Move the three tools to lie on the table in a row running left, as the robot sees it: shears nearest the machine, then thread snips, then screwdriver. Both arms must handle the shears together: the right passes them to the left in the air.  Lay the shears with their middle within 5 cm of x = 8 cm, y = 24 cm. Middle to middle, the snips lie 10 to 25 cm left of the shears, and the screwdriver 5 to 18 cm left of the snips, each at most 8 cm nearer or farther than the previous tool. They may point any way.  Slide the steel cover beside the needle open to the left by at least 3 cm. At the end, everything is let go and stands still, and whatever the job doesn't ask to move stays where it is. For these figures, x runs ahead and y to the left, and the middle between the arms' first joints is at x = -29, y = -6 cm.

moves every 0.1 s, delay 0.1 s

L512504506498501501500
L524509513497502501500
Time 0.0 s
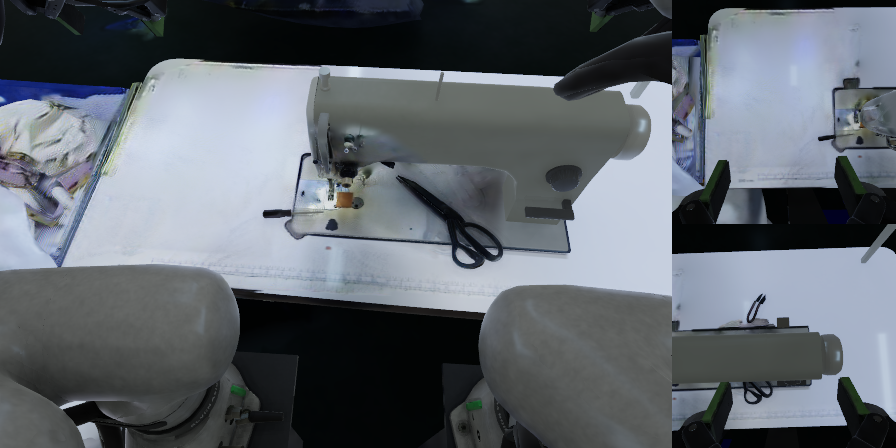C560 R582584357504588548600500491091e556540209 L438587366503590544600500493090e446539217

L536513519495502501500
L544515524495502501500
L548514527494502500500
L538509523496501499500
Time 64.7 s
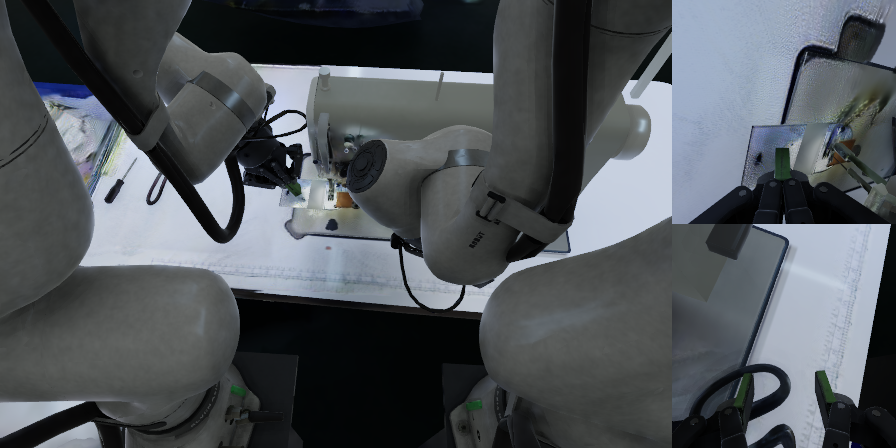C560 R559679331559581503525486404057e556518298 L480680372546589496588456517000e450523317

R456500479498492507500 L483505498
R456500479497492507500 L482505498
R456501479497491507500 L482505497
R456501480497491508500 L484505496
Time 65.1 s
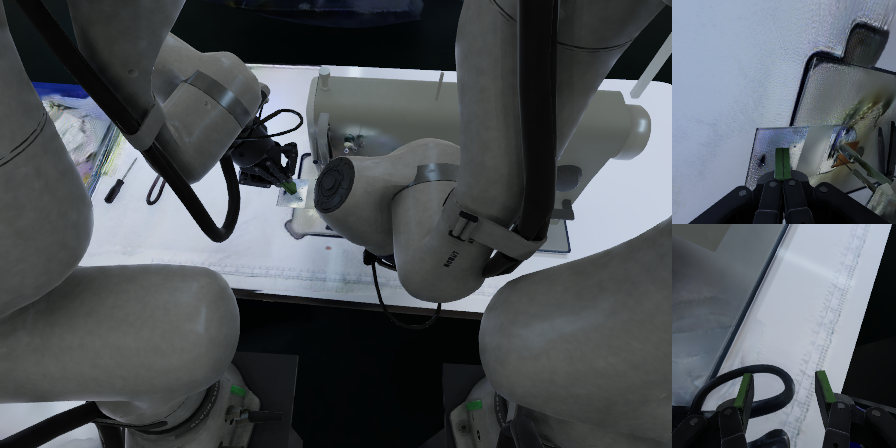C560 R547679327556583507533486407057e552518296 L477680373546589497588455517000e449523317

R456501481496491508500 L487505495
R455501481496491508500 L489505495498502501500
R500500500500500500500 L500500500500500500500
R500500500500500500500
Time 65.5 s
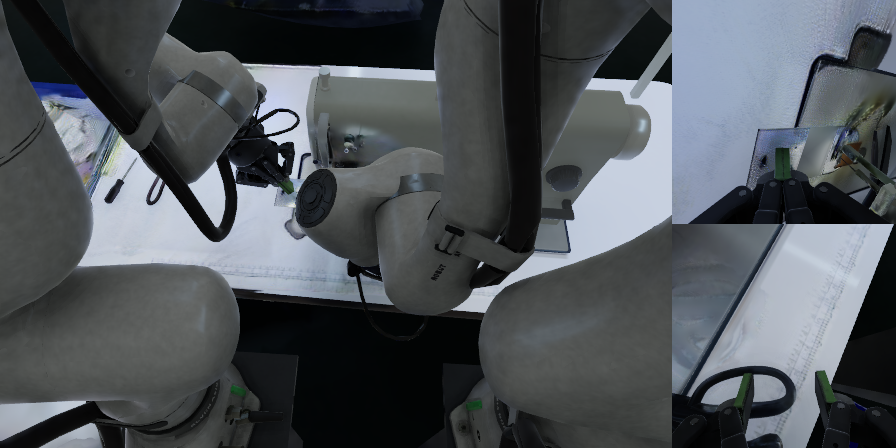C560 R540679325554584510539486409058e550518295 L476680374546589498588455517000e449523317

R513500504
R511501503
R508500502
R506500500
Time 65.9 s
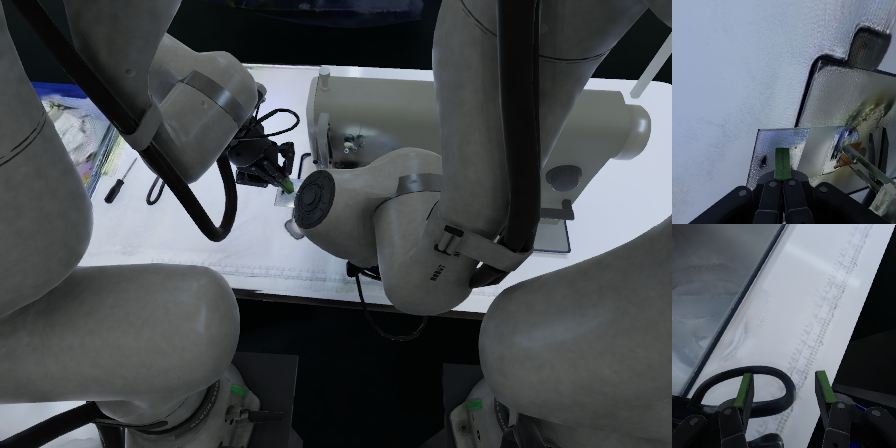C560 R541679325554583510538486409058e550518295 L476680374546589498588455517000e449523317

R505500500
R505500500
R505497500 L500495500
R505495500 L500490500
R504489499 L500490500
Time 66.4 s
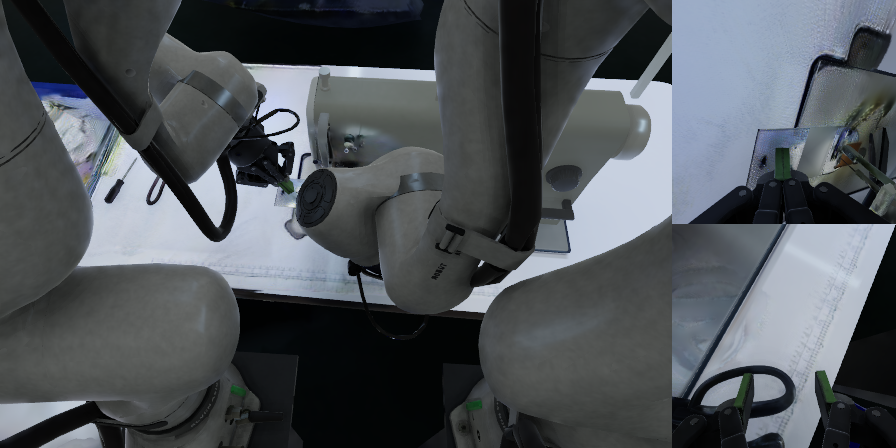C560 R542679326554583509537486408058e550518295 L476680374546589498588455517000e449523317

R503484499 L500490500
R502480498 L499490499
R500478499 L499490499
R499479500503498501500 L499491499
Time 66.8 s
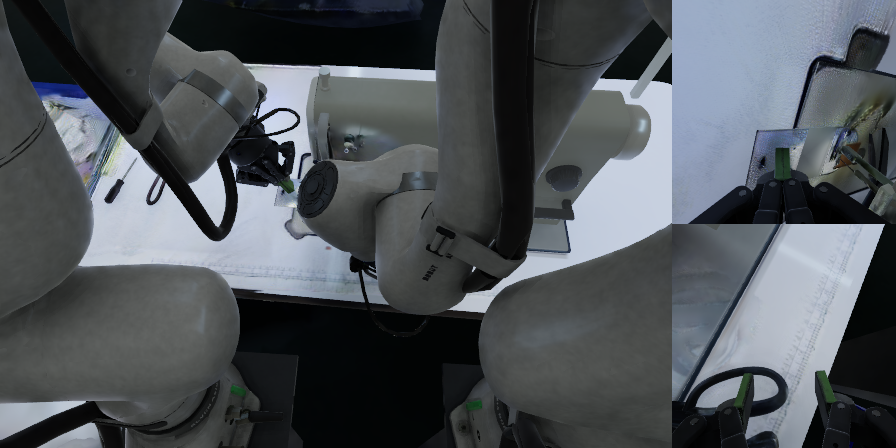C560 R543677325555583506536483408058e550517292 L476680374545589498588455517000e449523317

R499481500503497501500 L500492497
R498482500503497501500 L501495495
R497484500503497502500 L501497494
R496484500503497502500 L500499494
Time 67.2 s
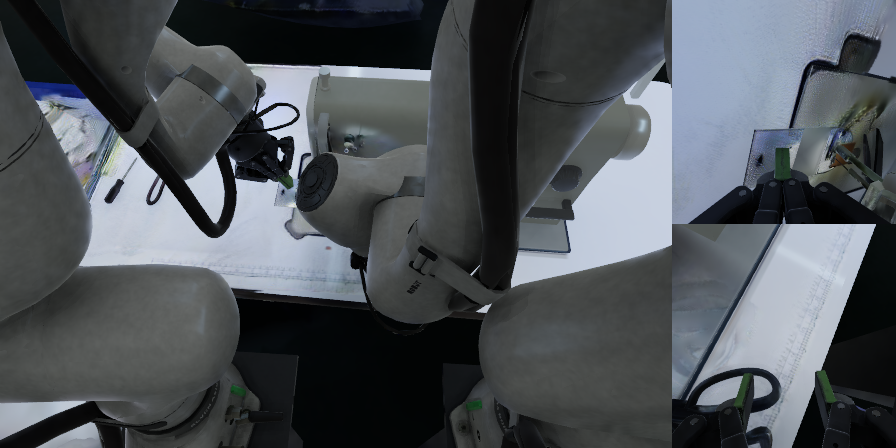C560 R543673323556583506535483408058e547515280 L476678375545589499588456517000e449522315

R497487501503497502500 L500500496
R497490502503497502500
R498493503502498502500
R497495502502498502500
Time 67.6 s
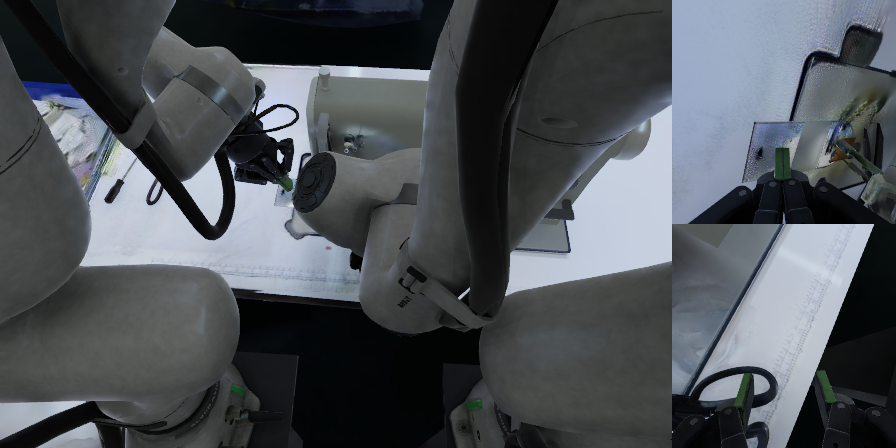C560 R543670323556583507536484408058e546514273 L476678373545589498588456517000e449522314

R496496502501499502500
R496497501501499503500
R497497502
R499497502
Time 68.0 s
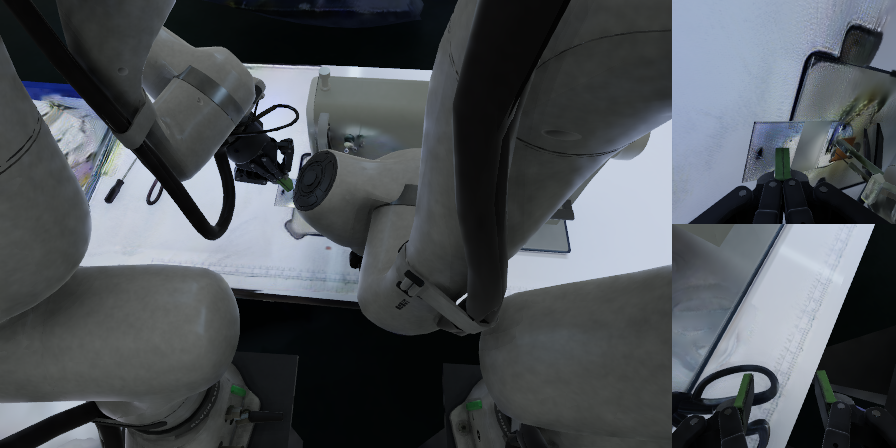C560 R543670323555583508537485408058e546514270 L476678373546589498588456517000e449522314

R500498501
hold
hold
hold
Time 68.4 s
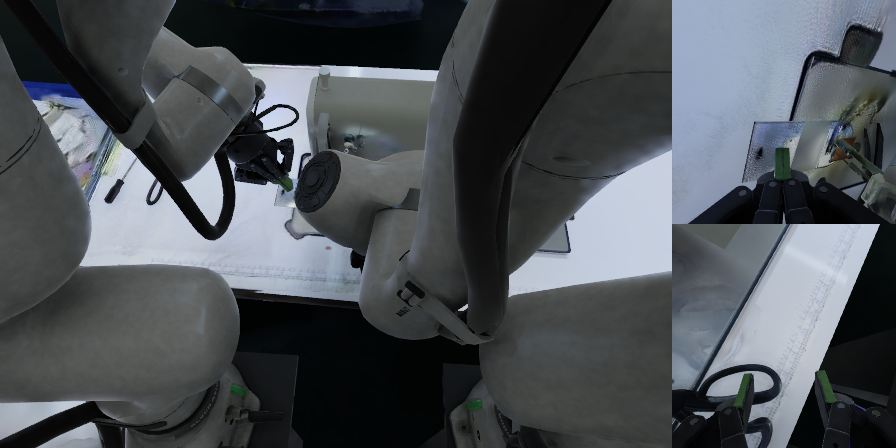C560 R543669324554584510538487408058e546514267 L476678373546589498588456517000e449522314

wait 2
R499502499
R499502499
R499502499
R499502499
R499501499486480497500
R499501500474460495500
R499500501465445493500
R500500502461438492500
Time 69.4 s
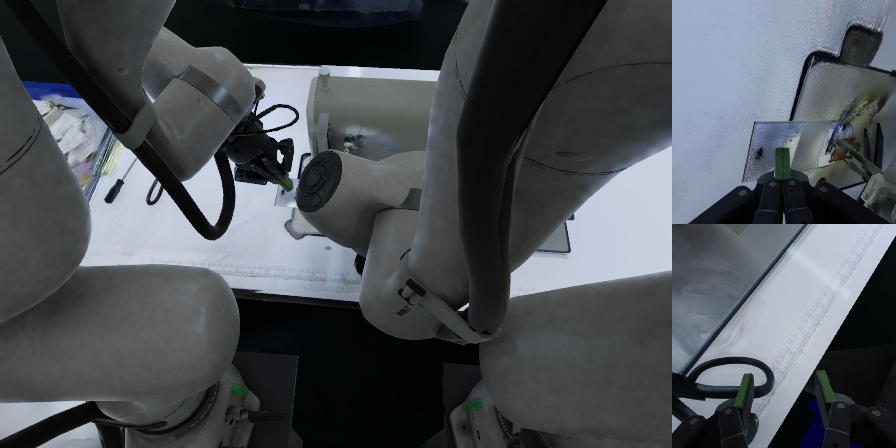C560 R543669323554584509556472422058e546514268 L476678373546589498588456517000e449522314

R500499502459434491500
R500499503459433491500
R501498503458432490500
R501498503458431490500
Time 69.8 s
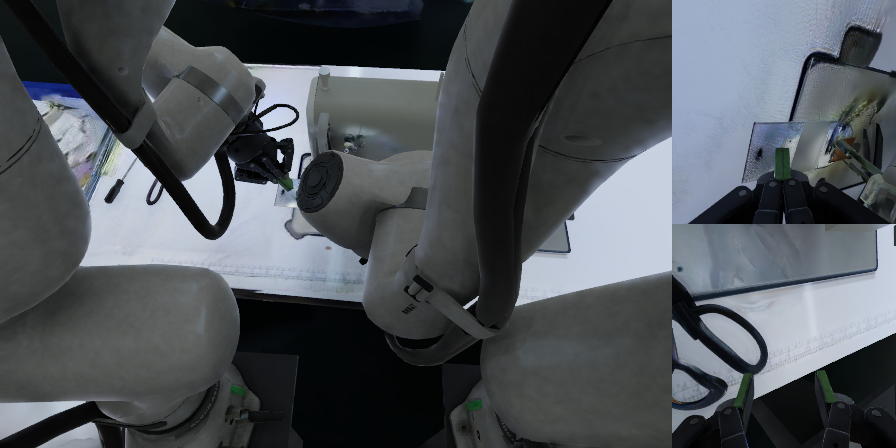C560 R542670323553585509585448489058e548514270 L476678373546589498588455517000e449522314

R502498503458431490500
R502497504458430490500
R503497504457429489500
R503497504457428489500
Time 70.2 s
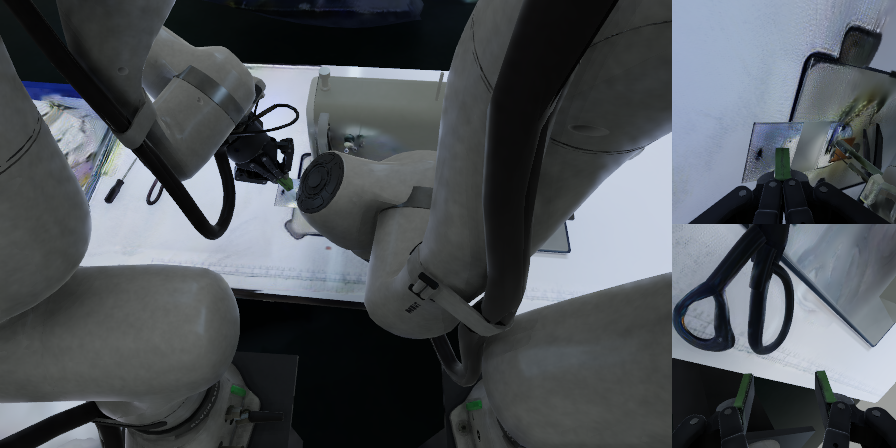C560 R542670323552585509568453556058e549514271 L476678374546589498588455517000e449522314

R504497503457427489500
R504497503456427489500
R505496503456426489500
R505496503456425488500
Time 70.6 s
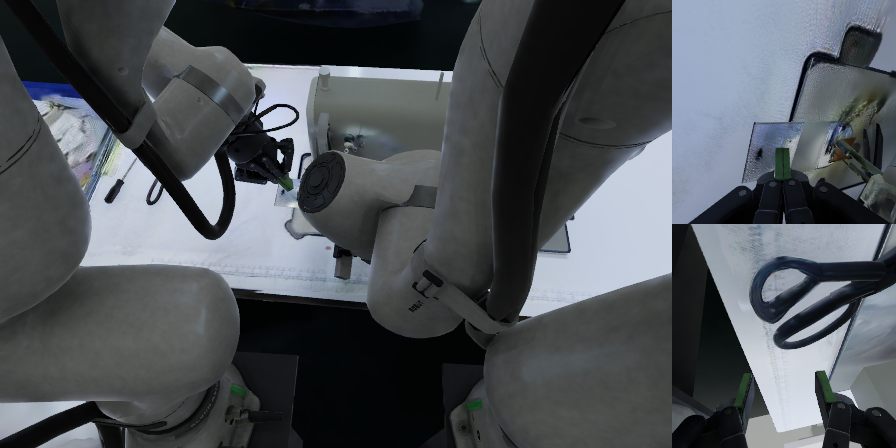C560 R541670323551585508503488599058e550514272 L476678373546589498588455517000e449522314

R505496504455423488500
R505496504454422488500
R505496504454422488500
R505496504453421488500
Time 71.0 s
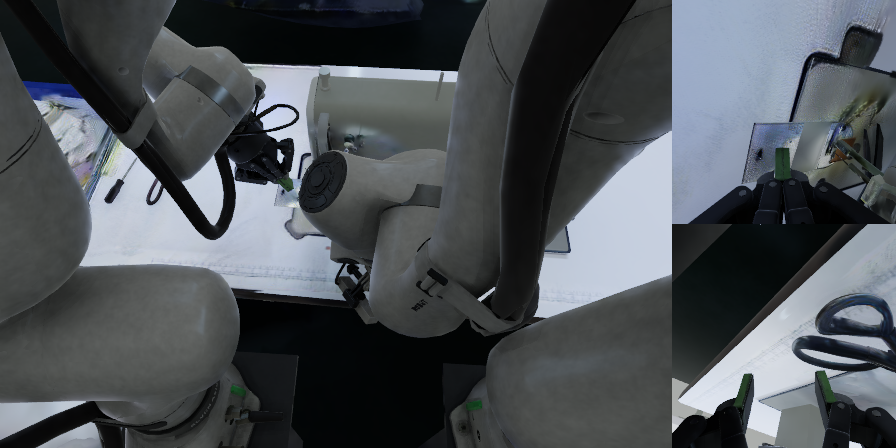C560 R541670323551586508441528576058e551514272 L476678374546589498588455517000e449522314

R505496504452420488500
R504496504452419488500
R495497506462437498510
R486499508472456508510
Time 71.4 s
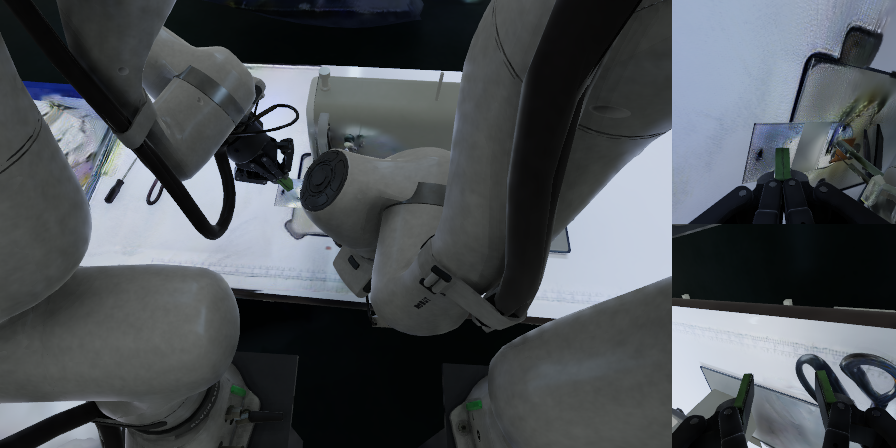C560 R541670323551586508415549518058e552513272 L476678374546589498588455517000e449522314

R476500510480474516516
R470500511487488522507
R479498509493494516506
R480497508495497515506
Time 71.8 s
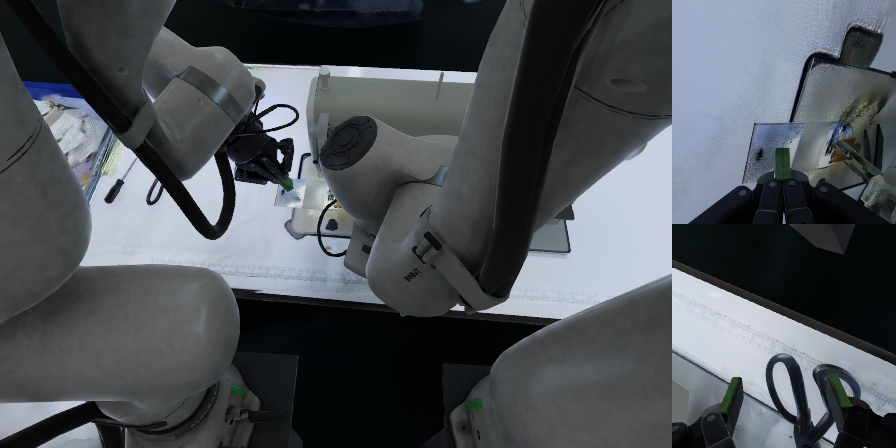C560 R535672324536593500410535474075e554513274 L476678374546589498588455517000e449522314

R481498506496499514507
R481498505496500514506
R487498503498500510500
R489499502498500508507
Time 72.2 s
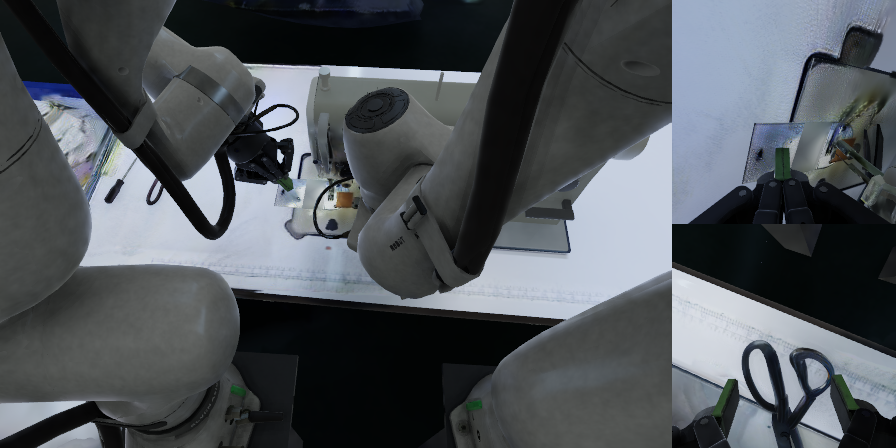C560 R530672326523597495406521472081e555513275 L476678374546589498588455517000e449522314

R489499501498500508507
R488500501497500508506
R488500501497500508500
R488501501497500508500
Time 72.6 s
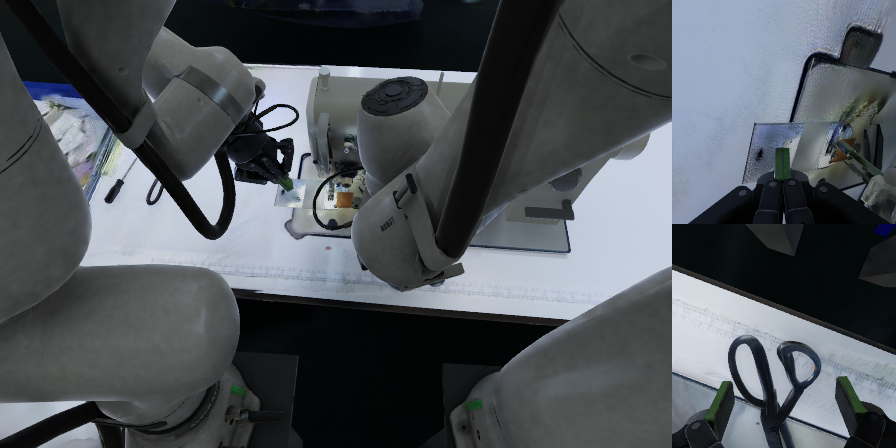C560 R527671327515599492405512472088e556513275 L476678374546589498588455517000e449522314

R489502501497500508500e505501510
R492502501498500505500e505501509
R494501501
R495501501
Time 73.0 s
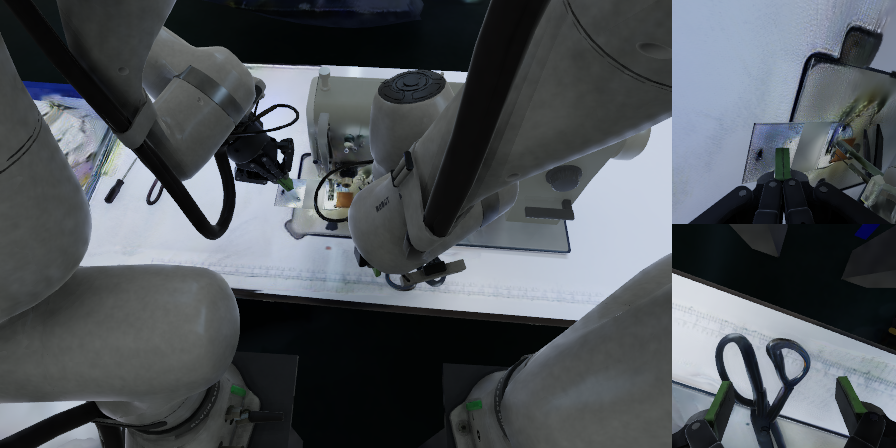C560 R525672327507599489404504472088e558513277 L476678374546589498588455517000e449522314

R496500501
R496500501
R497500502
R497500502
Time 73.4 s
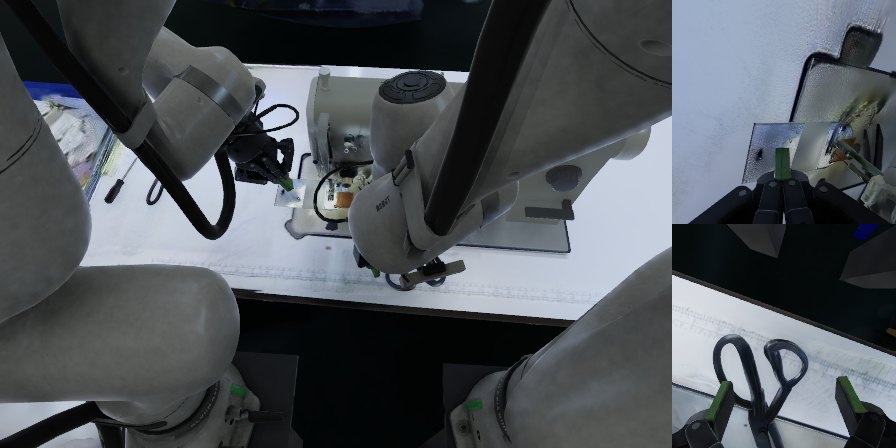C560 R525672327506599489404503471088e558513277 L476678374546589498588455517000e449522314

R498500502
R498500501
hold
hold
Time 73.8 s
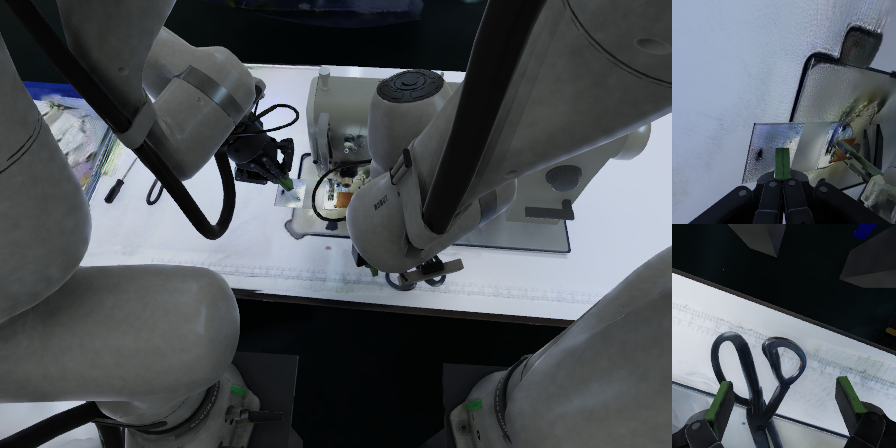C560 R524672328506599489404503471088e558513278 L476678374546589498588455517000e449522314

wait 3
R502505501500499500500
R504510503500498500500
R505513504500497500500
R506513503500496500500
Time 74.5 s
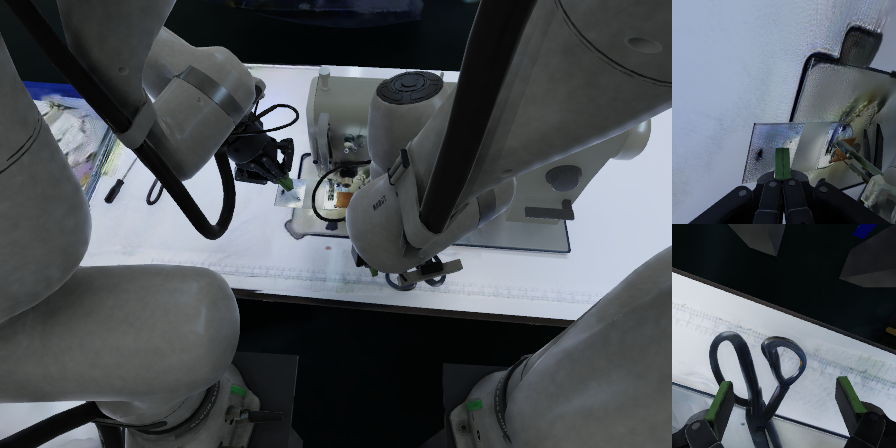C560 R524673328506599489404503471088e557514279 L476678374546589498588455517000e449522314

R505512504500496500500
R505511504500496500500
R505510505500496500500
R505509504500496500500
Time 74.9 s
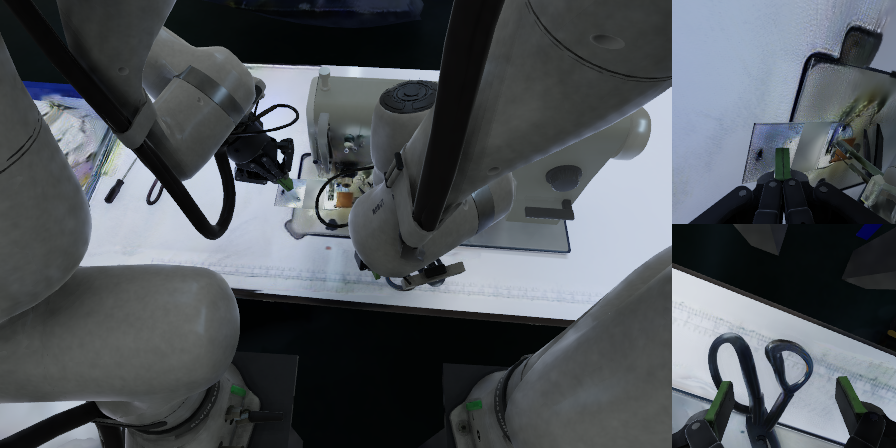C560 R525676328506599489405503469088e554514283 L476678374546589498588455517000e449522314

R504507504500496500500
R503506503500496499500
R502504503500497500500
R502503502500497500500
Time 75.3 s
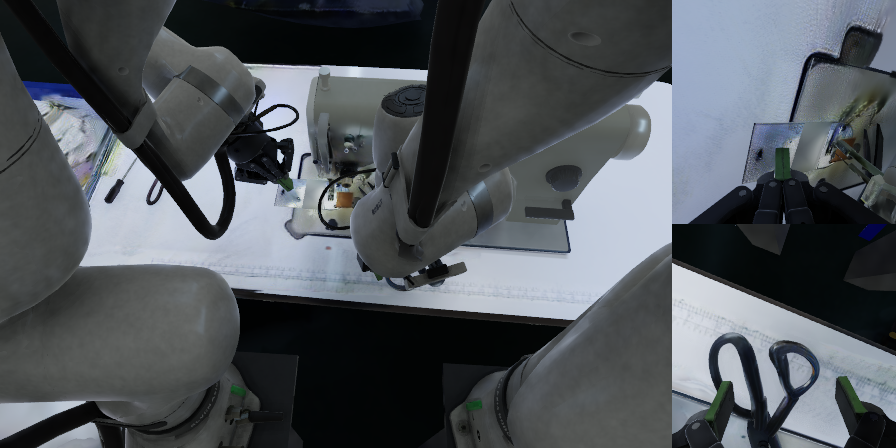C560 R526678329507599489405503468088e552515286 L476678374546589498588455517000e449522314

R502501502
R502501501500497500500
R502500502
R502500501
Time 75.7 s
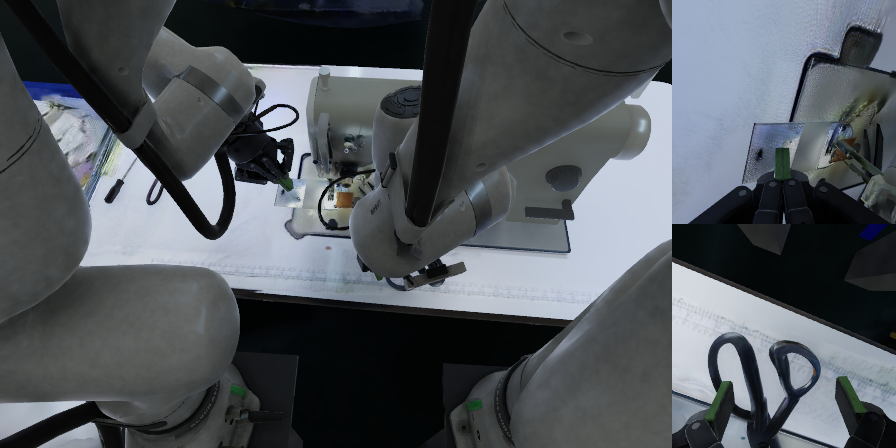C560 R526679329507599489405503467088e551515287 L476678374546589498588455517000e449522314

R502500501
hold
hold
hold
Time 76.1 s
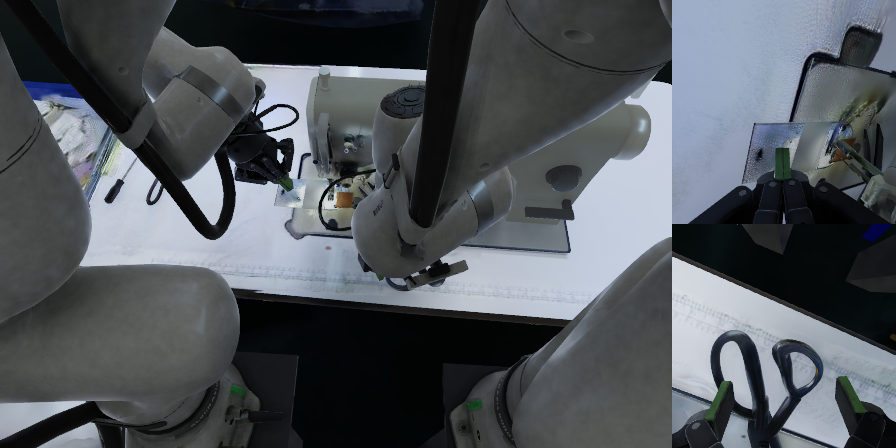C560 R527679330507599490406503465088e552515287 L476678374546589498588455517000e449522314

hold
R500502499
R500504499
R501507499
R501508499500501500500
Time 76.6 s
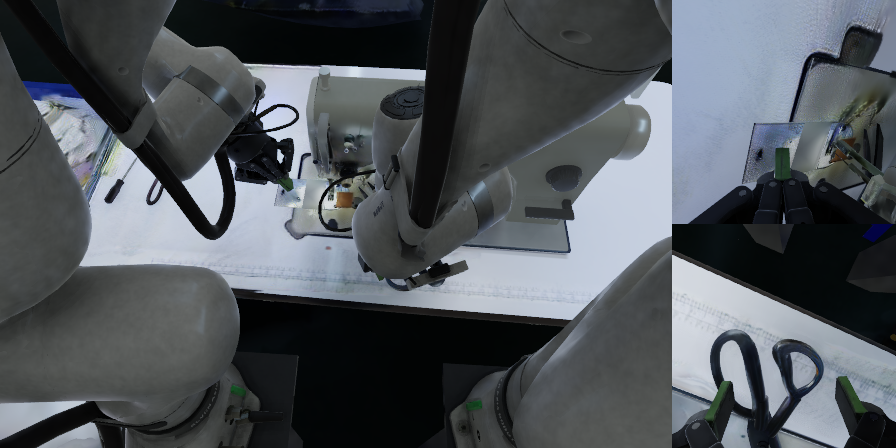C560 R527679330507599490406504465088e551516287 L476678374546589498588455517000e449522314

R501508499
R501508499
R501506499
R500504500
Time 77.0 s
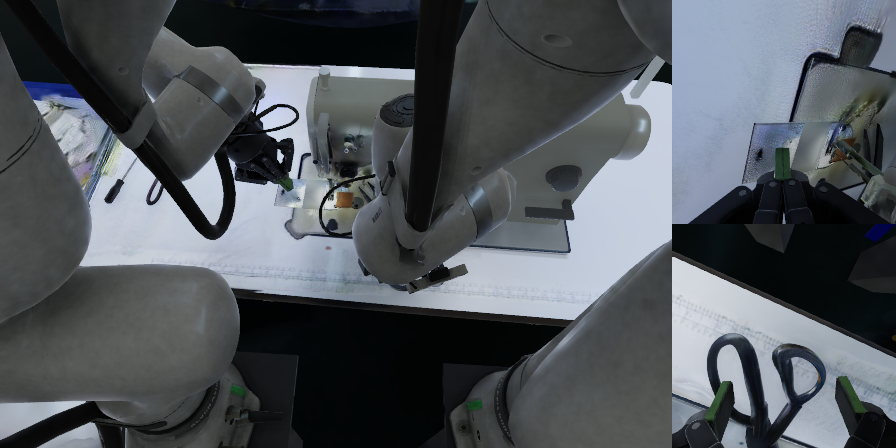C560 R527681329508599490407504464088e549516290 L476678374546589498588455517000e449522314

hold
hold
hold
hold
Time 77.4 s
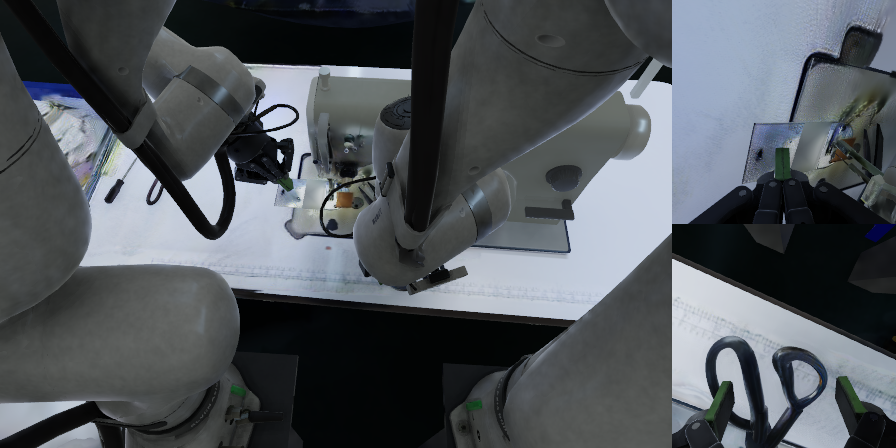C560 R527682329508599490407504465088e549517291 L476678374546589498588455517000e449522314

hold
hold
hold
hold
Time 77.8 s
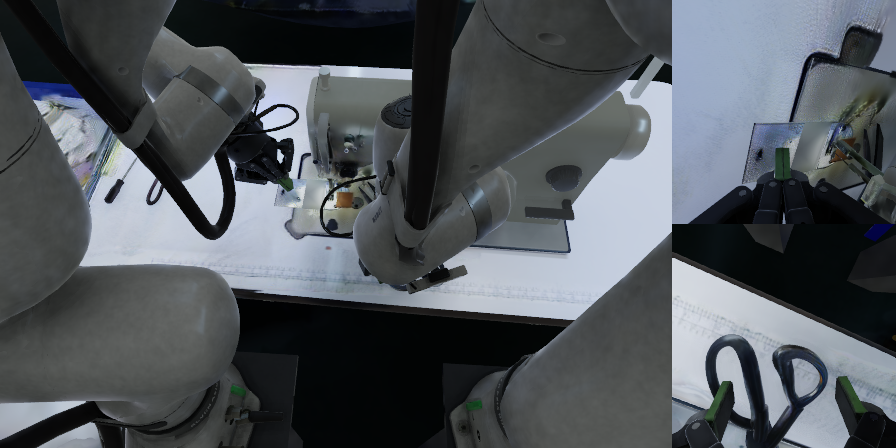C560 R527682330507599490406504465088e549517291 L476678374546589498588455517000e449522314

hold
R500500499500501500460
R500500499500501500460
R500499499500501500460
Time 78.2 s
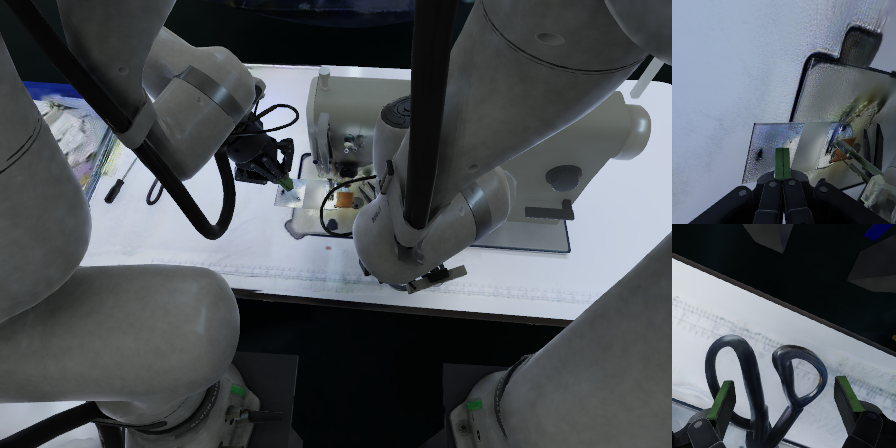C560 R527682330507599490406504465081e549517291 L476678374546589498588455517000e449522314

R500499499500501500460
R500499499500501500460
R500500499500500500460
R500500499500500500460
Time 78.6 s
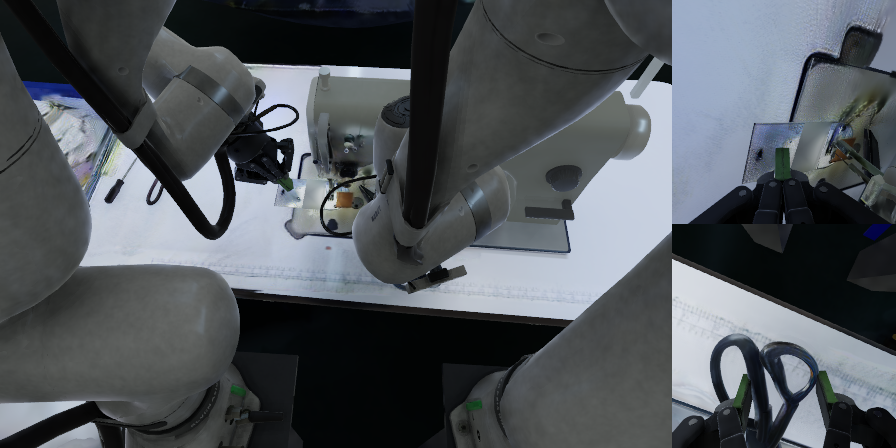C560 R527682330507599490406503466059e549517291 L476678374546589498588455517000e449522314

R500500499500500500460
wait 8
R500499499500507500490
R500498499500514500490
R500498499500520500490
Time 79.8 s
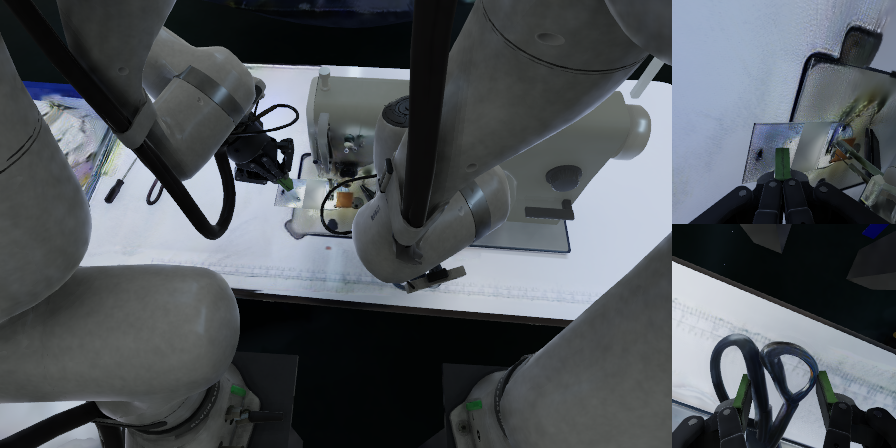C560 R527682330507599490405503469059e549517291 L476678374546589498588455517000e449522314

R499498498500522500490
R499499498499516500515
R499499498499509499515
R499499498499504499516
